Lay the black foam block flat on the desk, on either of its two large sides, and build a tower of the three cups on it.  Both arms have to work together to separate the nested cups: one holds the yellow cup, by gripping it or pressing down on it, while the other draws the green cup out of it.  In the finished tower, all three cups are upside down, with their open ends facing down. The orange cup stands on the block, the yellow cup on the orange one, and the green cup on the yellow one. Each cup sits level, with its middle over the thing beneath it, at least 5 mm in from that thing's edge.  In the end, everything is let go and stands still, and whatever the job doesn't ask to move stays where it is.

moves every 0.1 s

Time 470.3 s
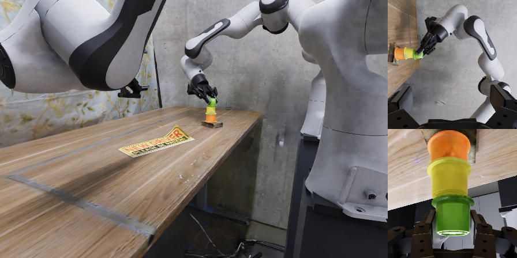C514 R523533508542560432586499552035e593432521 L468497404540500592499400501085e530419327

R496509502
R496509502
R496509502
R496510501
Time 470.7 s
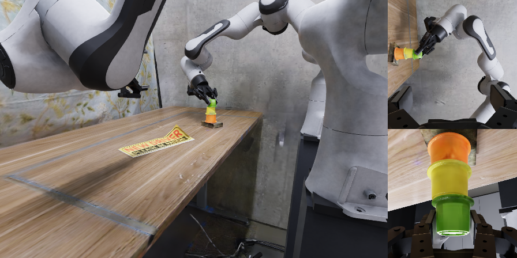C514 R522534508542560432586499552035e592433521 L468497404540500592499400501085e530419327

R497511501
R497512501
R497514502
R497515502
R497516502
R500500500500500500490
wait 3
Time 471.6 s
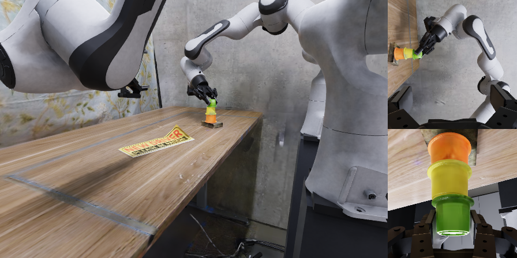C514 R522534508542560432585499552035e592433521 L468497404540500592499400501085e530419327

hold
R500496500
R500491500
R500490500
R500490499
R498491499501501501490
R496492499502501502490
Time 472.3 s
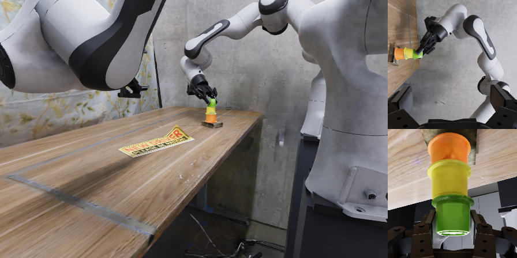C514 R522533509542560432585499552035e592433521 L468497404540500592499400501085e530419327

R496495498502501502490
R497498498502501502490
R497500498502501502490
R498500498502501502490
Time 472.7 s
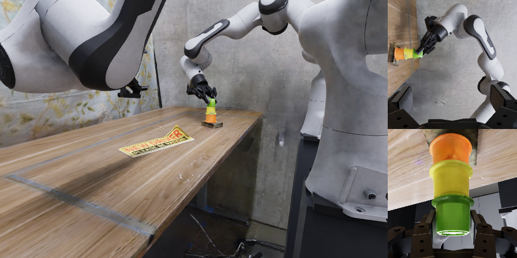C514 R522533509542560432585500552035e592433521 L468497404540500592499400501085e530419327

R498499498
R499499498
R499499498
R499499498
R499499498
R499499498
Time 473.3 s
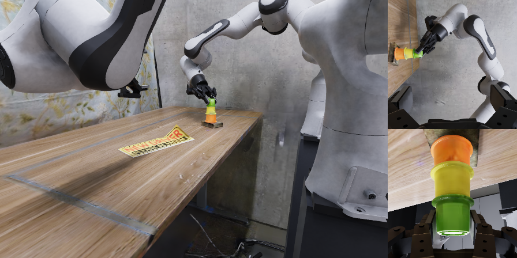C514 R521533509541561432586500552035e592433521 L468497404540500592499400501085e530419327

R500499498
R501498498
R502497498
R502497498
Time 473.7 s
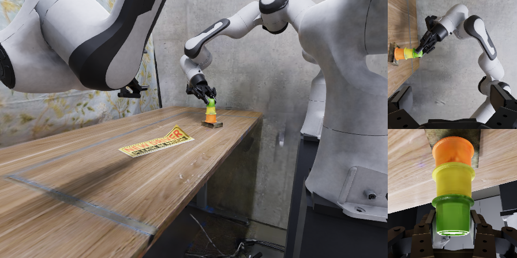C514 R521533509541562433586500552035e592432521 L468497404540500592499400501085e530419327

R502498498
R501499498
R501499498
hold
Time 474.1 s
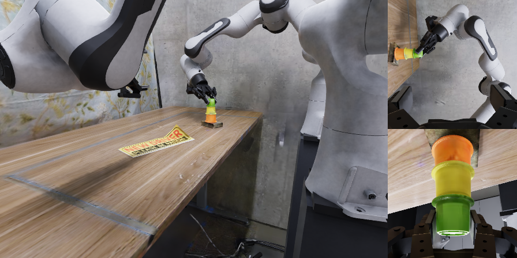C514 R521533508541563433585500552035e592431520 L468497404540500592499400501085e530419327

hold
hold
R500499499499501500540
R500499499499501500540
R500499500499501500540
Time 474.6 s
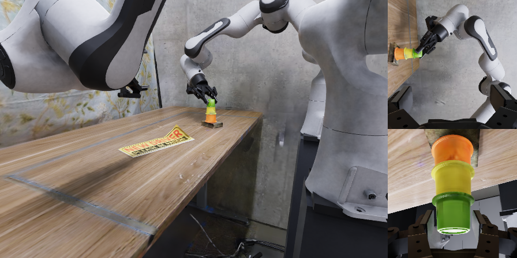C514 R521533508541563433585500552050e592431520 L468497404540500592499400501085e530419327

R500499500499501500540
R500499500499501500529
R500499500499501500516
R498494503
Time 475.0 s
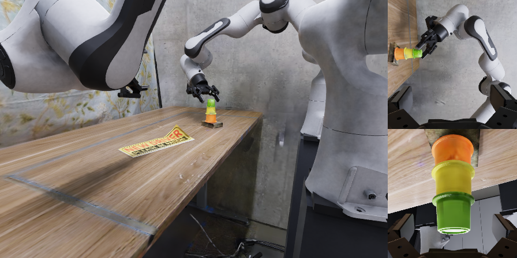C514 R521533508541562433586500552085e592431520 L468497404540500592499400501085e530419327

R497490506
R493481513
R490473519
R487465525
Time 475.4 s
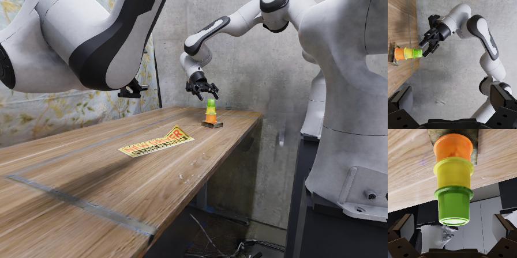C514 R520529511540563433586500551085e593431520 L468497404540500592499400501085e530419327

R484460528
R484462527
R483466524
R485475518
